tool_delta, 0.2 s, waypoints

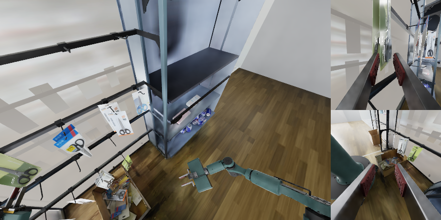R 98 763 141, -85 48 -23, -26 0 96, 30. L -617 576 74, 5 -32 95, 100 -1 -5, 21. Base. Camera 1383, 0 73 68, 100 0 0

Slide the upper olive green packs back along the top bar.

R500499501500500499499 L500504501497500499501 B500500500
